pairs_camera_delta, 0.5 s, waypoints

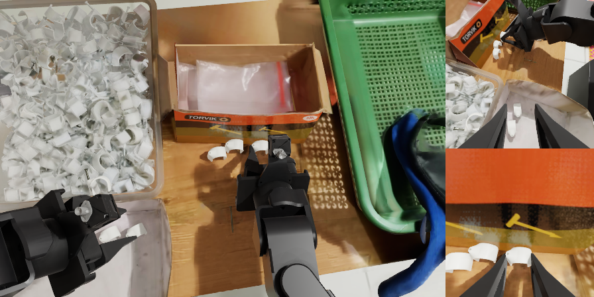R 60 6 733, -12 -65 75, 99 -6 11, 27. L -122 95 562, 61 -7 79, 41 88 -24, 32. Camera 709, 9 -30 -95

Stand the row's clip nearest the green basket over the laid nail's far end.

R: position x=-17 y=+37 z=-46 rotation rx=+0.0 ry=+0.4 rz=-0.5 grip=-10 | L: grip=+1
